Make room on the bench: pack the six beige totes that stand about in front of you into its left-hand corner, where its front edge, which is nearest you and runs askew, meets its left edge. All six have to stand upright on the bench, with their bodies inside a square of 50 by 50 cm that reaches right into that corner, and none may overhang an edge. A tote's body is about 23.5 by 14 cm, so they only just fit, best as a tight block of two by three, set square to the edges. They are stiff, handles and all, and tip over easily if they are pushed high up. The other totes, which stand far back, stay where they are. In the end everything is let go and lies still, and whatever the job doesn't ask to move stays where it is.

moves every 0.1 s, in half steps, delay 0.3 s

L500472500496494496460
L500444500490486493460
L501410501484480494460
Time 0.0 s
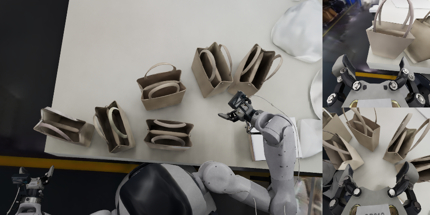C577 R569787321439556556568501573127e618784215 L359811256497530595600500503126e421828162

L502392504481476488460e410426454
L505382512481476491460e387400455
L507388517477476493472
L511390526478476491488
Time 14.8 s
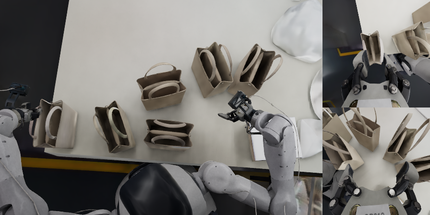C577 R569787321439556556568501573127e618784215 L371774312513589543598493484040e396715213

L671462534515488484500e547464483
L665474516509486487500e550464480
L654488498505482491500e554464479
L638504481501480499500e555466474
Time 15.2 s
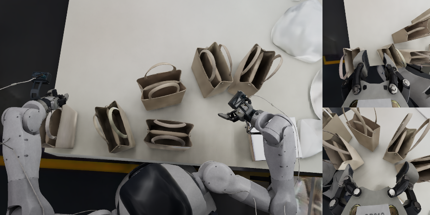C577 R569787321439556556568501573127e618784215 L402764324521579557598481491040e403708211

L617522462499480504500e554470473
L595536448496480510500e552474472
L569546438494480516500e551478473
L546548434493480520500e550480475
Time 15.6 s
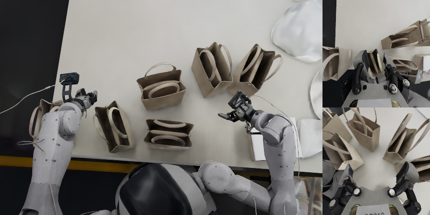C577 R569787321439556556568501573127e618784215 L430763324516576563597475506040e413702207

L526546432493480523500e545484476
L512540436494484522500e538488478
L504534445495488520500e530492481
L498524458495490517500e523494486
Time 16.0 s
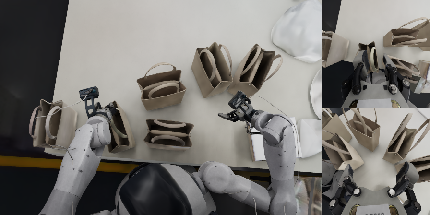C577 R569787321439556556568501573127e618784215 L442772312497579561596486524040e423697202

L499514475496496510500e515496492
L501504490e507498495
hold
hold
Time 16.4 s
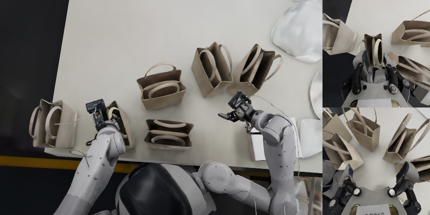C577 R569787321439556556568501573127e618784215 L442778302481580557595499533040e428696199

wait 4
L500516500
L500534500500498500500
L500556497
L500560497
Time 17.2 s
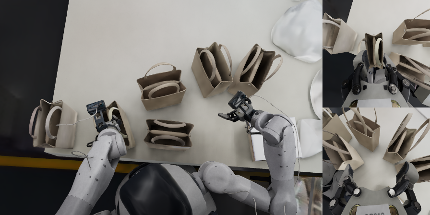C577 R569787321439556556568501573127e618784215 L442779302480580557594500533040e429696199

L500544494
L501532496
L500530500
L500528497
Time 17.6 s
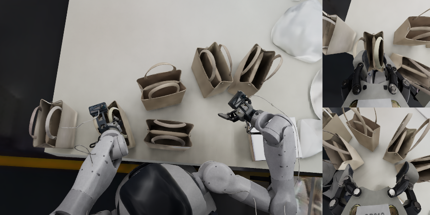C577 R569787321439556556568501573127e618784215 L442788302480580557594500534040e429696203

L500520497
L499512499500500500460
L499506499500500500460
L499504499500498500474
